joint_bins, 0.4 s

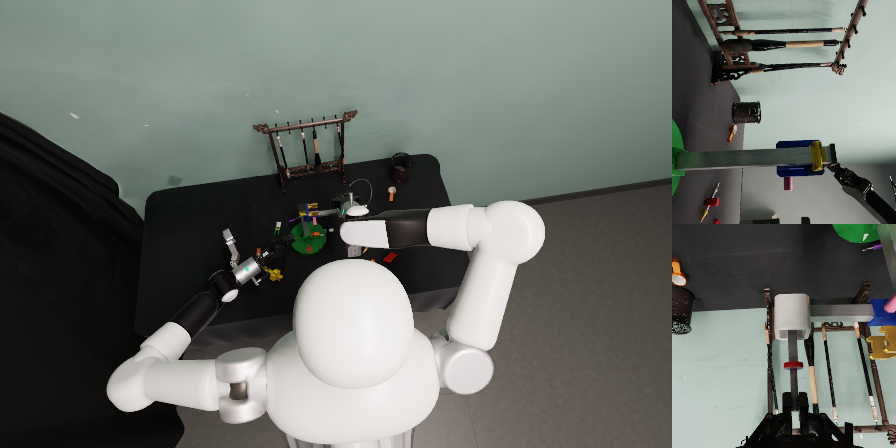R joints 131 18 -129 -107 -18 7 50, 521 -39 287, 72 7 -69, -6 100 4, 6. L joints -25 67 58 -97 -138 24 -31, 435 147 195, 55 -83 -1, 0 -2 100, 21. Camera -40 21 1267, 43 -2 -90, -10 -99 -2

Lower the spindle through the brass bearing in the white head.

124 130 132 128 124 128 132 0 128 128 128 128 128 128 128 77
